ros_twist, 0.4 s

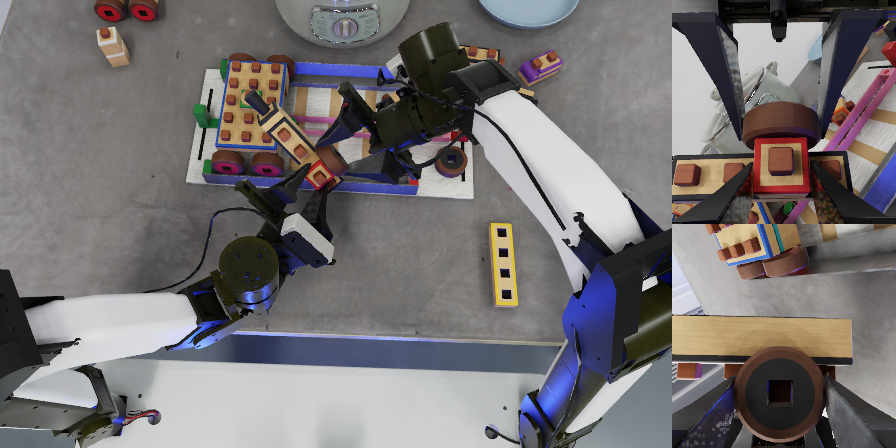R 330 -11 169, -7 77 -63, -35 -61 -71, 51. L 301 17 159, 92 -37 -13, -35 -62 -70, 31. Camera -2 -28 795, 35 2 -94, 3 -100 -1

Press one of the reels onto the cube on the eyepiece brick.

right_twist: {linear: {x: 0.032, y: -0.022, z: 0.004}, angular: {x: -0.03, y: -0.11, z: -0.08}}
right_gripper: {position: 0.064}
left_twist: {linear: {x: 0.007, y: 0.032, z: -0.041}, angular: {x: 0.15, y: 0.09, z: 0.15}}
left_gripper: {position: 0.000}
